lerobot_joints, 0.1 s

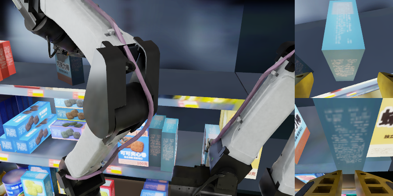R joints 90 79 15 -25 64 92, 150 -79 49, 90 0 -43, -2 -100 -4, 14. L joints 53 52 79 -85 54 53, 188 242 359, 84 -22 -50, -27 -96 -1, 74. Camera -401 4 487, 91 15 -38, 16 -99 0
{"right_j1.pos": 89.6, "right_j2.pos": 79.5, "right_j3.pos": 15.0, "right_j4.pos": -25.1, "right_j5.pos": 64.4, "right_j6.pos": 91.9, "right_grip.pos": 15, "left_j1.pos": 53.4, "left_j2.pos": 51.7, "left_j3.pos": 79.2, "left_j4.pos": -85.2, "left_j5.pos": 53.5, "left_j6.pos": 52.6, "left_grip.pos": 79}

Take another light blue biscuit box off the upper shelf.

{"right_j1.pos": 89.9, "right_j2.pos": 80.1, "right_j3.pos": 15.2, "right_j4.pos": -27.0, "right_j5.pos": 65.2, "right_j6.pos": 92.6, "right_grip.pos": 14, "left_j1.pos": 53.4, "left_j2.pos": 51.7, "left_j3.pos": 79.2, "left_j4.pos": -85.2, "left_j5.pos": 53.5, "left_j6.pos": 52.6, "left_grip.pos": 79}
